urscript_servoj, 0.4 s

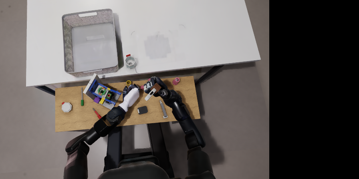R joints -23 -17 17 5 84 5 43, 373 -136 297, -20 -4 98, 86 47 19, 28, tips -55 89 160, -59 137 172, -48 91 112, -66 101 104, -85 106 97. L joints -34 13 -57 9 127 -5 -10, 472 -37 -4, 89 8 -45, 10 -99 2, 38, tips -5 91 163, -6 153 170, 13 109 112, 26 107 111, 47 108 113. Camera 208 -24 1061, 22 -3 -97, -16 -99 -1
servoj([-0.4033, -0.3024, 0.2887, 0.0942, 1.4671, 0.0792, 0.7512]) # right
rq_move(180) # right
set_thumb([-0.055, 0.089, 0.160]) # right
set_index([-0.059, 0.137, 0.172]) # right
set_middle([-0.048, 0.091, 0.112]) # right
set_ring([-0.066, 0.101, 0.104]) # right
set_little([-0.085, 0.106, 0.097]) # right
servoj([-0.5927, 0.2300, -0.9863, 0.1487, 2.2103, -0.0876, -0.1748]) # left
rq_move(151) # left
set_thumb([-0.005, 0.091, 0.163]) # left
set_index([-0.006, 0.153, 0.170]) # left
set_middle([0.013, 0.109, 0.112]) # left
set_ring([0.026, 0.107, 0.111]) # left
set_little([0.047, 0.108, 0.113]) # left

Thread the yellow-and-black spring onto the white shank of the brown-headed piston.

rq_move(255) # right
set_thumb([-0.055, 0.088, 0.160]) # right
servoj([-0.6051, 0.2235, -0.9904, 0.2223, 2.2194, -0.0537, -0.1278]) # left
rq_move(131) # left
